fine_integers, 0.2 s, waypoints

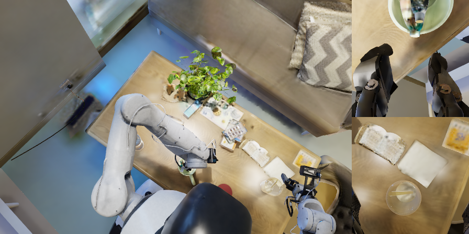R 459 -325 279, 62 23 -75, 35 -94 0, 119. L 257 114 183, -7 10 -99, -82 -57 0, 38. Camera 146 95 1377, 21 15 -97, 56 -83 0
45902,-32464,27873,-27788,-5003,-10563,11910,25688,11444,18331,-27341,14210,1692,3841

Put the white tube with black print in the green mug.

45920,-32476,27810,-27799,-5002,-10556,12020,25951,12833,21831,-28577,14815,-2671,3830
